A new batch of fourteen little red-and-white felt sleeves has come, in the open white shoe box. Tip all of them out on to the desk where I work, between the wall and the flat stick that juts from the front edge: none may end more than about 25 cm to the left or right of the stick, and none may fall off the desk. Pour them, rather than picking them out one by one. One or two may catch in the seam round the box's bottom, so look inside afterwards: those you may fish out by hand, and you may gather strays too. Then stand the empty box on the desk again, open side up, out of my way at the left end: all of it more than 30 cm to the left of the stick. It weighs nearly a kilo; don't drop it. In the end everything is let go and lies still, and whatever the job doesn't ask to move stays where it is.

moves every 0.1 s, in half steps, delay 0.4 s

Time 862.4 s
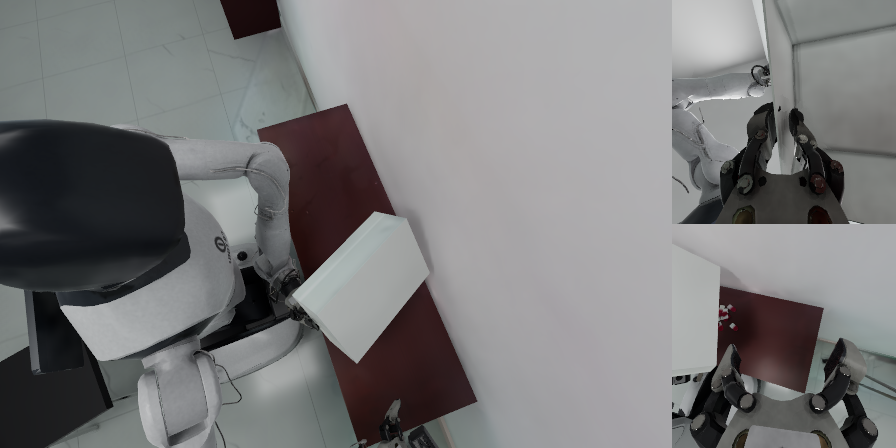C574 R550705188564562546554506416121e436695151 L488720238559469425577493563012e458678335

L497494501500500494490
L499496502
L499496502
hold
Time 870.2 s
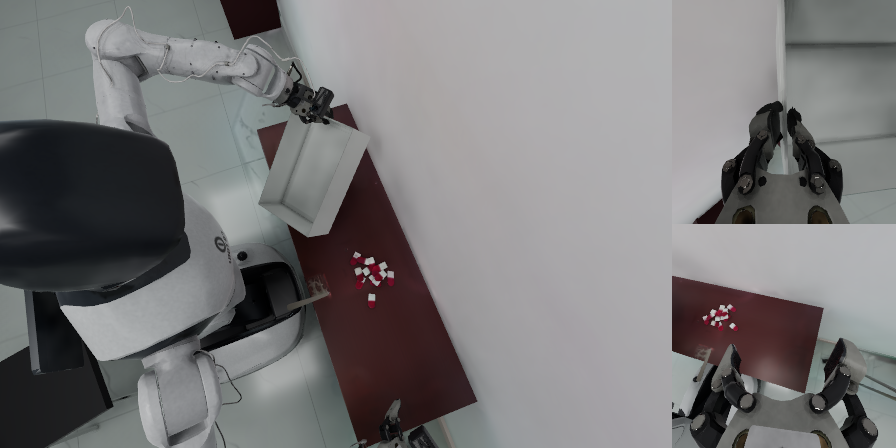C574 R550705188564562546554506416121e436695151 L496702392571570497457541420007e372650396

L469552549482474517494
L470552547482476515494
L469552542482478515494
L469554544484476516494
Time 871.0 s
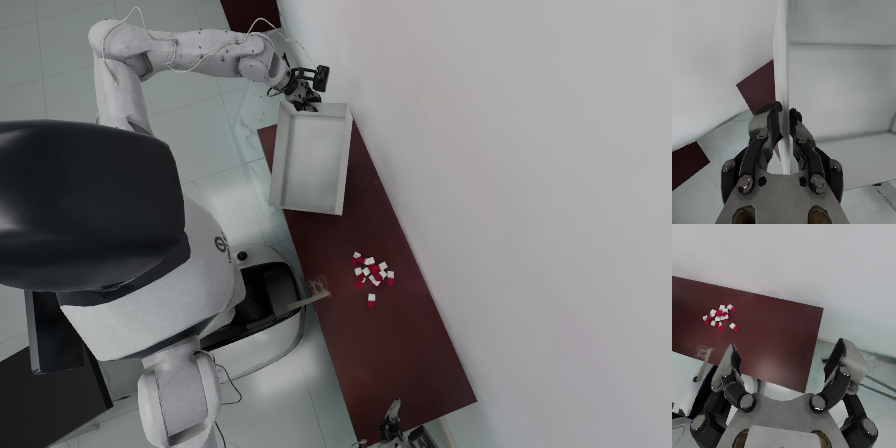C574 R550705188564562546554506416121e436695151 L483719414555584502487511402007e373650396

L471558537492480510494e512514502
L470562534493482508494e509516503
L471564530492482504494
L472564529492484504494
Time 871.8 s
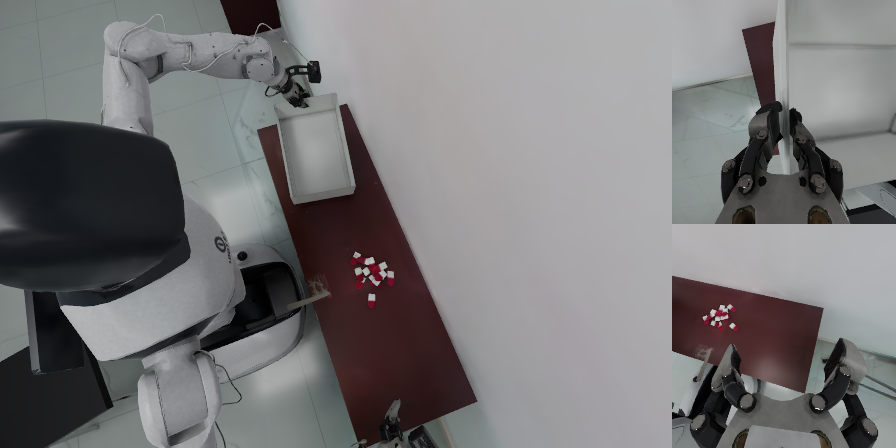C574 R550705188564562546554506416121e436695151 L472739432543590510518502402007e378652397

L484540503499496502495
L482540503499496502495
L482534503
L485528501499498502496
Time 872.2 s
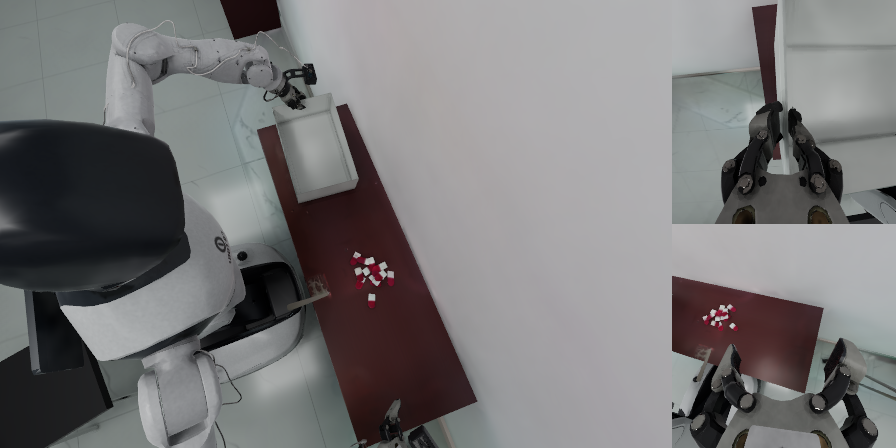C574 R550705188564562546554506416121e436695151 L468748437542590513527501404007e380654397

L487524502
L487524500
L487524500499498502497
L485524499
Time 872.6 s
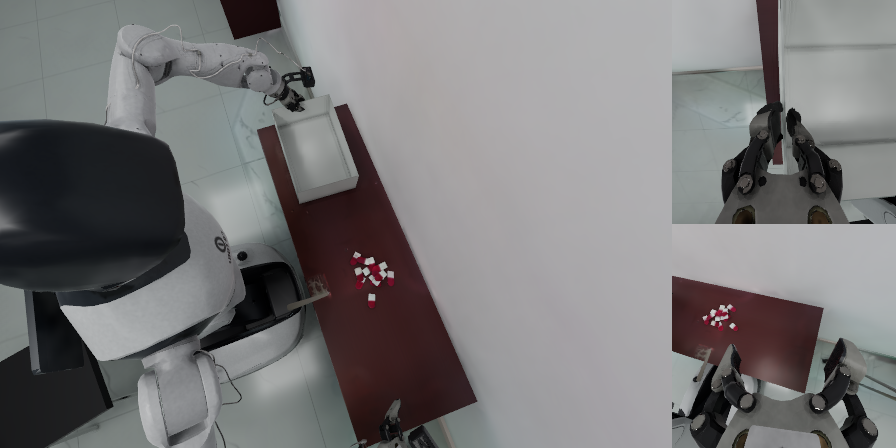C574 R550705188564562546554506416121e436695151 L466754439543589515530502405005e382655398

L485522499
L489516496
L491512495
L491512495
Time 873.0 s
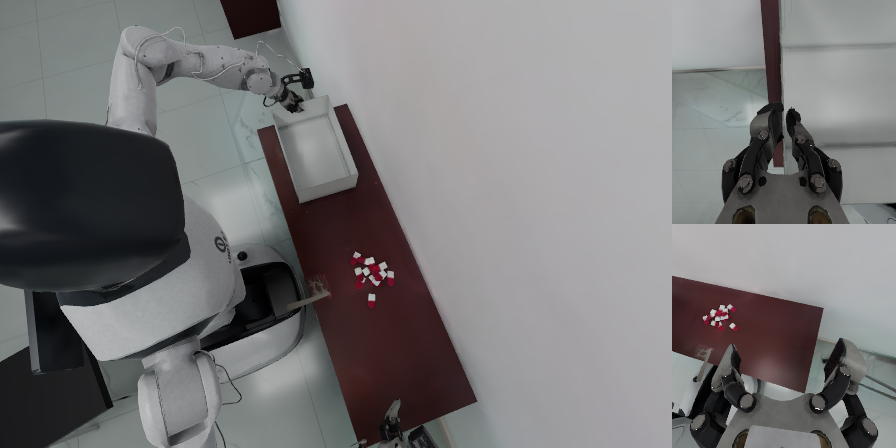C574 R550705188564562546554506416121e436695151 L465757440543589516531503405004e383655398

L491512495
L491510495
L491510495
L493510496
L495508496
L497504495
L497502495
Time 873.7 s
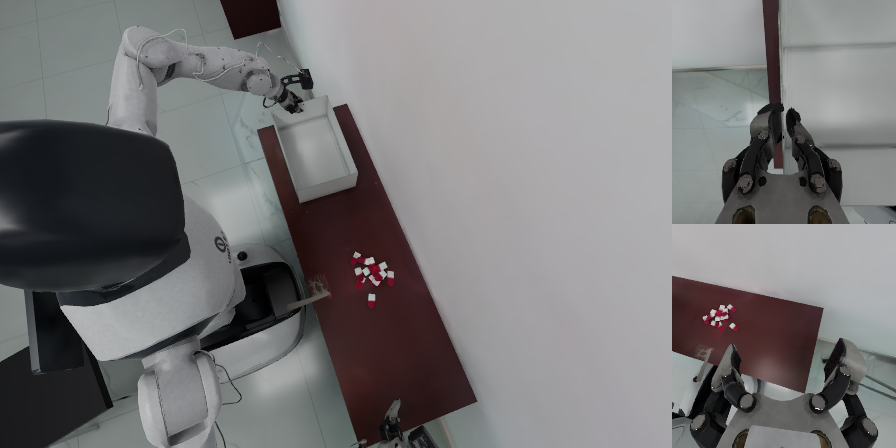C574 R550705188564562546554506416121e436695151 L465758441543589517532503405004e383656398

L499502497
L499502497
hold
L499502497500500500524
L499502497500500500524
L501500498500500500517
hold
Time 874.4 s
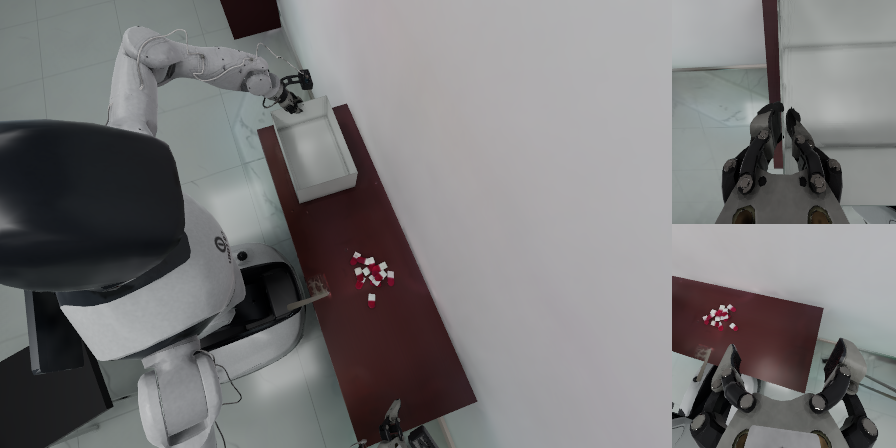C574 R550705188564562546554506416121e436695151 L464759441542589516532502405004e383656398

hold
hold
hold
L499474502500498500522
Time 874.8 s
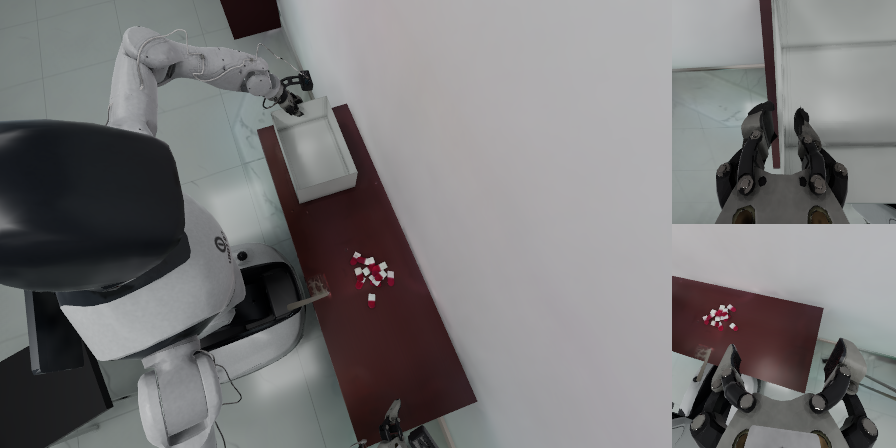C574 R550705188564562546554506416121e436695151 L464759440542589516531502405026e383656398

L499450502500498500522
L499414502501500498519
L497392497501500498508
L489386494
L482392490
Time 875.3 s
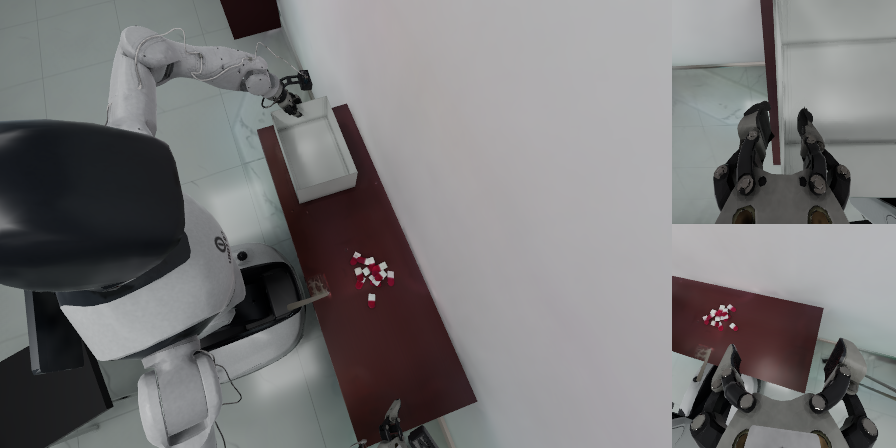C574 R550705188564562546554506416121e436695151 L463757440541590516532502405040e381655397

L489436494
L504474499
L504496499
hold
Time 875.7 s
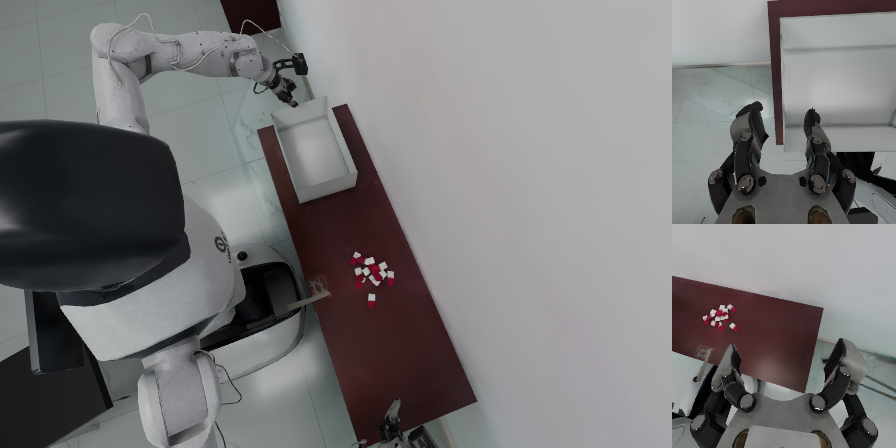C574 R550705188564562546554506416121e436695151 L460737439540590516532502405053e370652395

hold
hold
hold
hold
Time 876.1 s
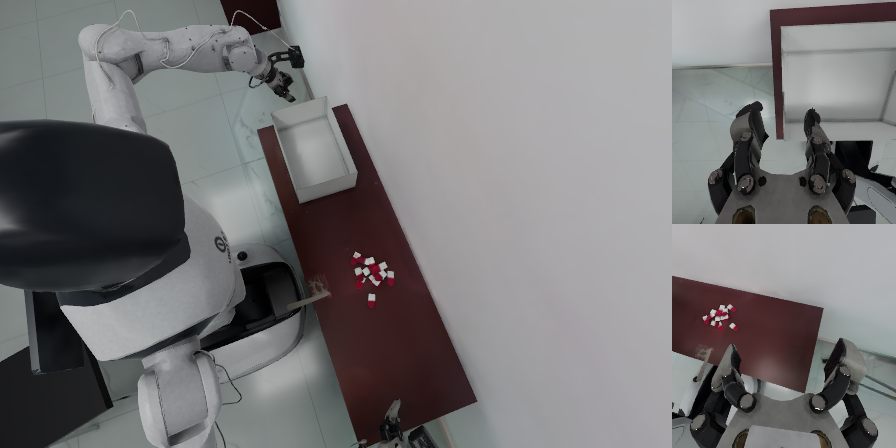C574 R550705188564562546554506416121e436695151 L459732439541590516532502405053e366651394

hold
hold
hold
hold
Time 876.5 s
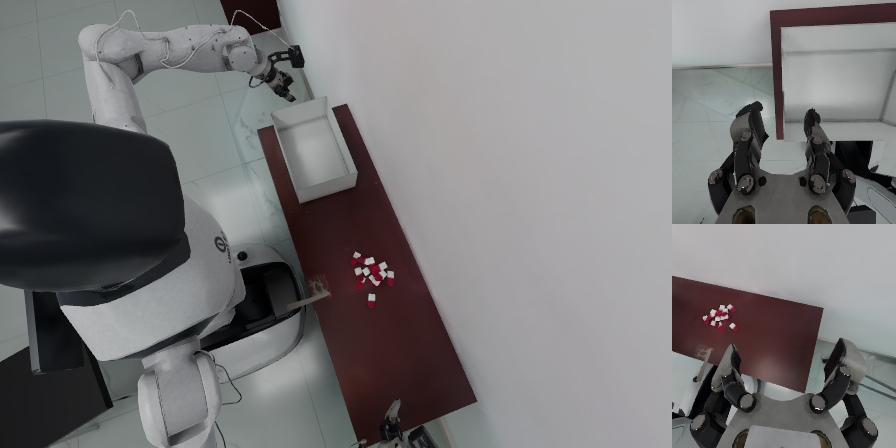C574 R550705188564562546554506416121e436695151 L459732439542590516532502405053e366651394

hold
hold
hold
hold
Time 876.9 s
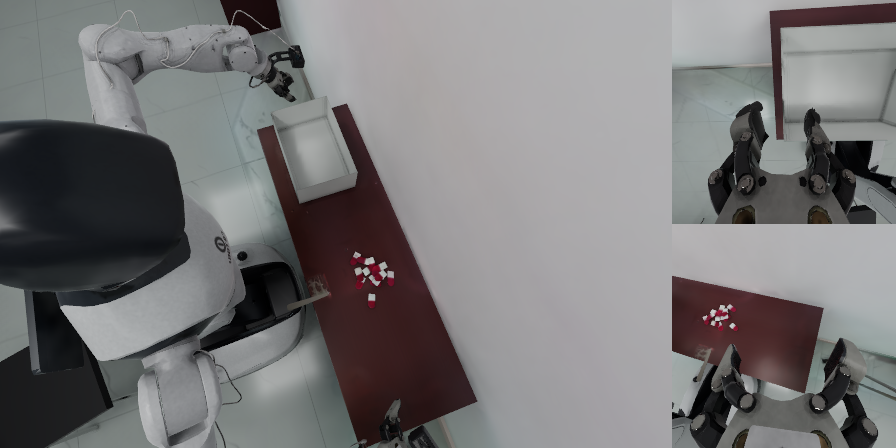C574 R550705188564562546554506416121e436695151 L459732439542590516532502405053e366651394

done
